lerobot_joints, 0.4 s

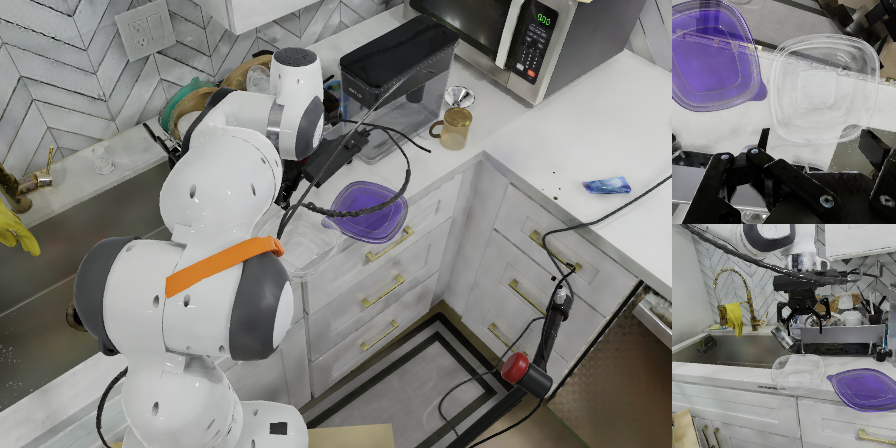R joints -2 -7 -13 -124 0 119 -61, 502 -128 150, 2 2 -100, -73 69 0, 89. Camera -263 -153 1026, 62 -4 -78, -6 -100 0
{"j1.pos": -1.9, "j2.pos": -7.4, "j3.pos": -12.7, "j4.pos": -123.9, "j5.pos": -0.1, "j6.pos": 118.5, "j7.pos": -61.4, "grip.pos": 100}

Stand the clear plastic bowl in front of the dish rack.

{"j1.pos": -2.4, "j2.pos": -5.9, "j3.pos": -13.3, "j4.pos": -122.2, "j5.pos": -1.1, "j6.pos": 117.5, "j7.pos": -63.6, "grip.pos": 100}
